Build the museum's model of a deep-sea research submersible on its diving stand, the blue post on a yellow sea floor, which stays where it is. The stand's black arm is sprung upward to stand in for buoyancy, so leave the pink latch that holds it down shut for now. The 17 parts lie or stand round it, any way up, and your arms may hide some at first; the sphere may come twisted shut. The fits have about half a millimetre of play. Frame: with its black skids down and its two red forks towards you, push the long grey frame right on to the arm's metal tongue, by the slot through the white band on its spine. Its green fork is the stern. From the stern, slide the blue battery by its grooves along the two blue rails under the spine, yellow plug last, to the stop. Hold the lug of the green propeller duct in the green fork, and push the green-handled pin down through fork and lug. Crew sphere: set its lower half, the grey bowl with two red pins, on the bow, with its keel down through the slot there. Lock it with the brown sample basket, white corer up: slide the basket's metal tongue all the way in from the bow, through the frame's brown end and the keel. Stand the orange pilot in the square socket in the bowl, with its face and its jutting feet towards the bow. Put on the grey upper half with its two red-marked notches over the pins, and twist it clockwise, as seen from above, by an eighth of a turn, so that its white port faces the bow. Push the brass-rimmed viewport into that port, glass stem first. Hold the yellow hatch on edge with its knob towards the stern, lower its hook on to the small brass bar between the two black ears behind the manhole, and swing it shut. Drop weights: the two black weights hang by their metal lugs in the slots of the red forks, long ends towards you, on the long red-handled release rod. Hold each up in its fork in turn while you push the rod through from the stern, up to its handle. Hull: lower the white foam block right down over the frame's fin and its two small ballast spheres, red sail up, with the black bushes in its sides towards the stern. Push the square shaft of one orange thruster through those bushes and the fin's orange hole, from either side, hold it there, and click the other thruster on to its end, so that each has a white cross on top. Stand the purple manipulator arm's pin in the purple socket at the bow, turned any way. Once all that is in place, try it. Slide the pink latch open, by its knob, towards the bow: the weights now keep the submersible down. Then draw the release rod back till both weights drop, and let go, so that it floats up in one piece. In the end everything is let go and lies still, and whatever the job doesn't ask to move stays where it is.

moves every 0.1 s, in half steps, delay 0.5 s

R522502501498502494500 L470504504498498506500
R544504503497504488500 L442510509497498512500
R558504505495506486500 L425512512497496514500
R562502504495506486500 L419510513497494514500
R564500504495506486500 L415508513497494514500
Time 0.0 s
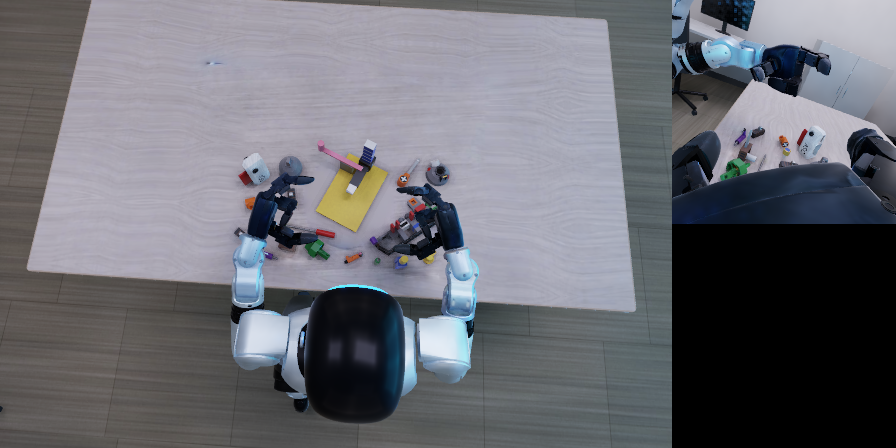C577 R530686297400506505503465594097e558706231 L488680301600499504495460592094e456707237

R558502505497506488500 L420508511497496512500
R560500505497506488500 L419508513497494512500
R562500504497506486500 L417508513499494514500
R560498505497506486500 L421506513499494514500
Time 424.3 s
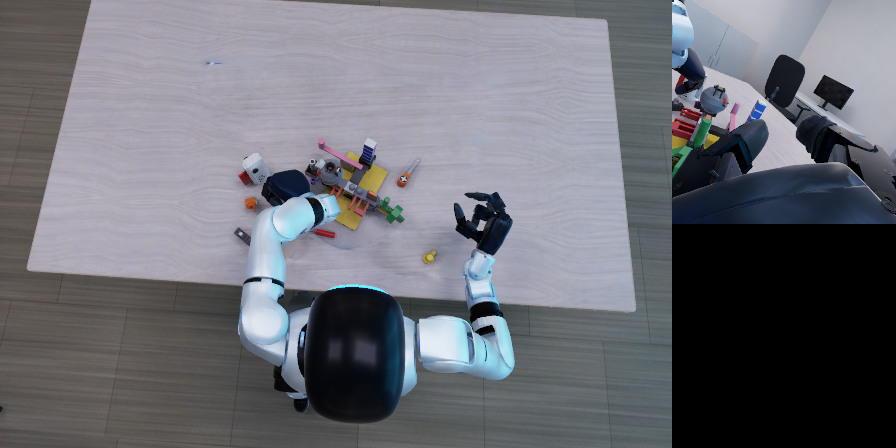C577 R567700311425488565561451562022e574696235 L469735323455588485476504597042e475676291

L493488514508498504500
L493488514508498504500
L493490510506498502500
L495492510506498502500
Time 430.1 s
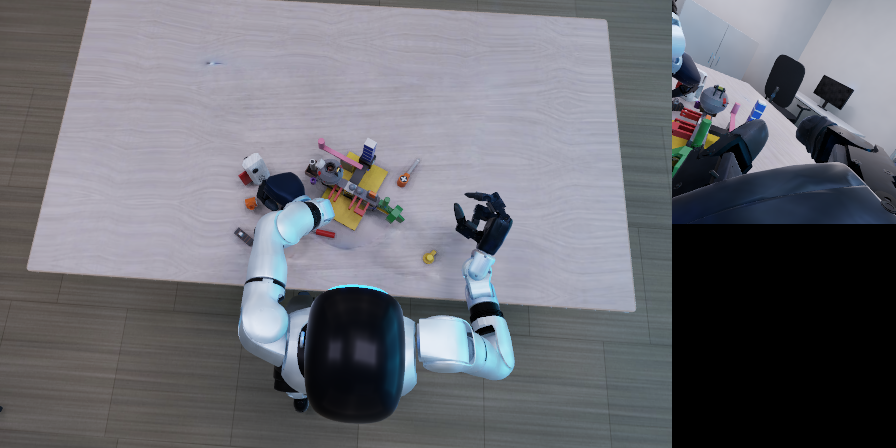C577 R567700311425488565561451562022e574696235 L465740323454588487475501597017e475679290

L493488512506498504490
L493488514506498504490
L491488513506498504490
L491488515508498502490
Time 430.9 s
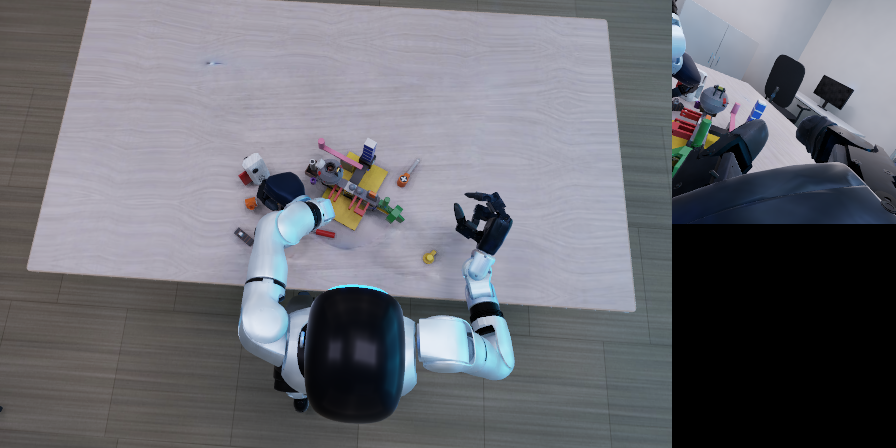C577 R567700311425488565561451562022e574696235 L465740323454587486474502597017e476679290

L493488514506498504490
L491488513506498504490
L491488513506498504490
L491488515508498504490
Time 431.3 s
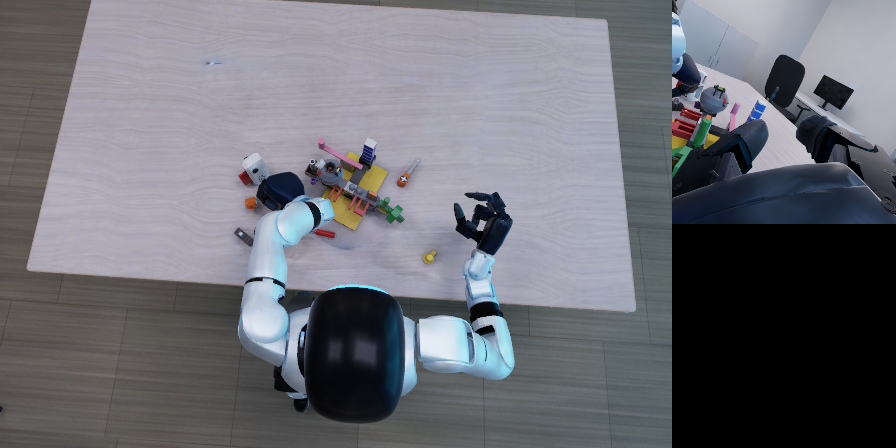C577 R567700311425488565561451562022e574696235 L465740323454588486474502597017e475679290

L491488515508498504490
L491488513506498502490
L491490513506498502490
L491490513506498502490
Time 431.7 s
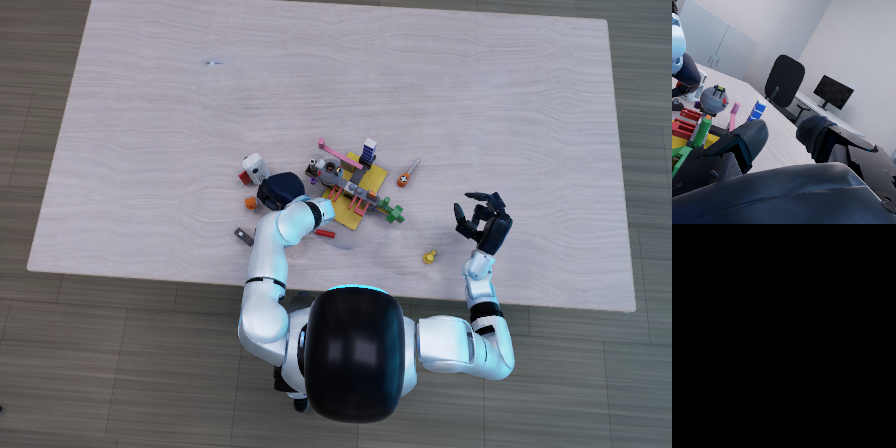C577 R567700311425488565561451562022e574696235 L465740323454588486474502597017e476679290

L493488514508498504490
L493488514508498504490
L493488514508498504490
L493490512506498502490
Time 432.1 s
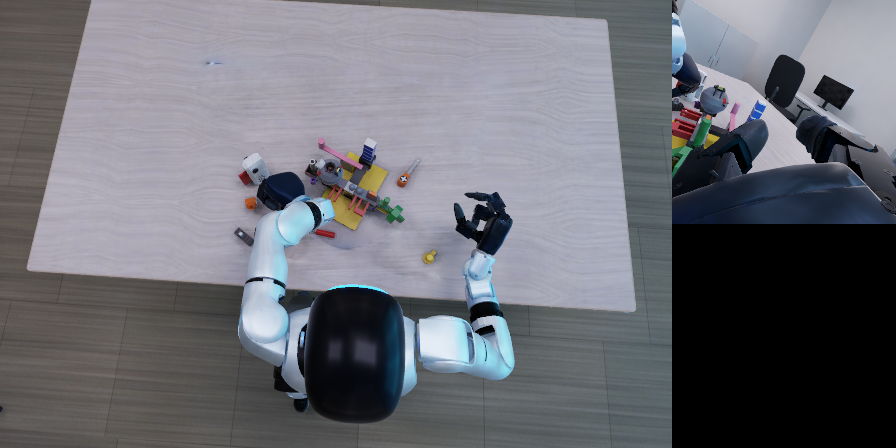C577 R567700311425488565561451562022e574696235 L465740323454588486474502597017e476679290

L493490512506498502490
L493492510
L493492510
L492492508
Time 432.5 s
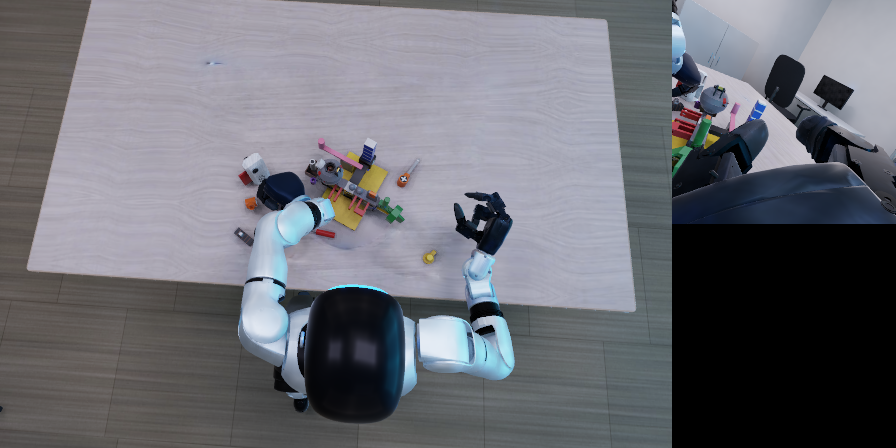C577 R567700311425488565561451562022e574696235 L465740323454588487475501597017e476679290

L492474508
L494456508
L502436500502502496490
L506426492499506490490
L513430483497514478490
L523440481494522470490
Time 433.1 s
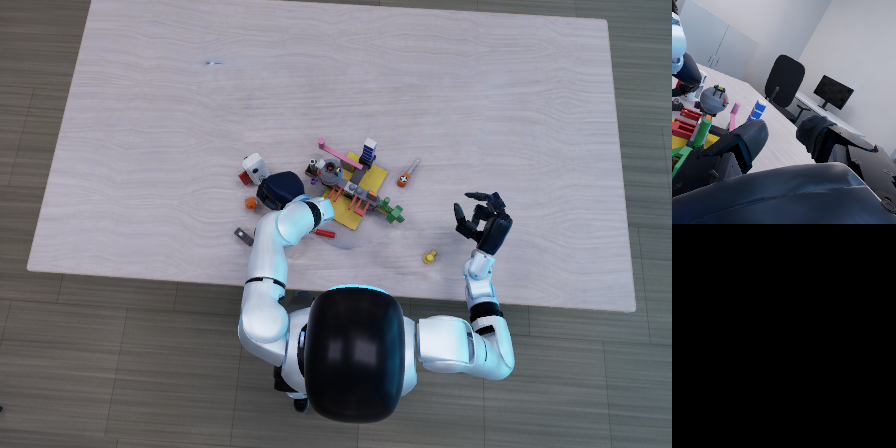C577 R567700311425488565561451562022e574696235 L464739324453588488475500597017e474677290

L533450486494528464490
L532454494496528462490
L533458508498530462490
L533460514500530462490
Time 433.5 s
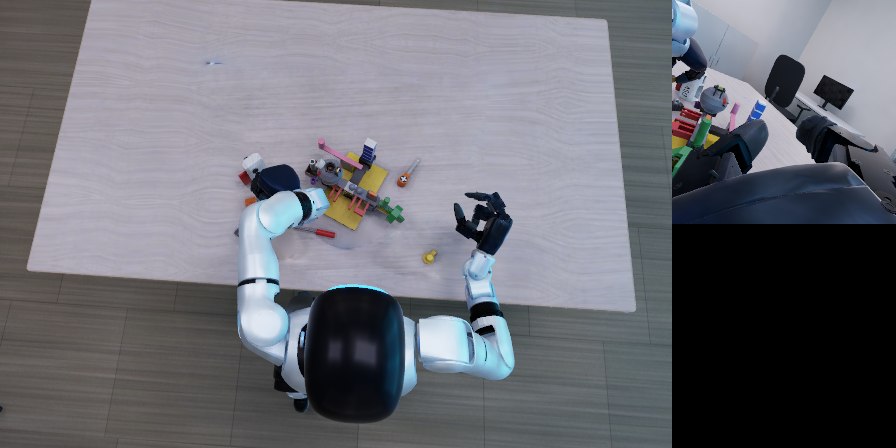C577 R567700311425488565561451562022e574696235 L464727324457590489477501597017e467667292

L531464522498530464490
L530468526498528464490
L530470532498528464490
L530470534500530462490
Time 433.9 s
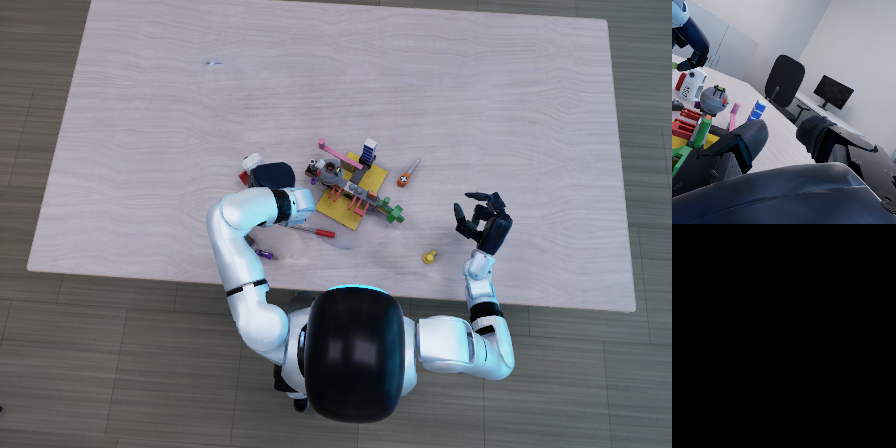C577 R567700311425488565561451562022e574696235 L467718321476597490491509599017e457656290

L530470540500530462490
L529468546502528462490
L529472554502528464490
L525476557502526464490
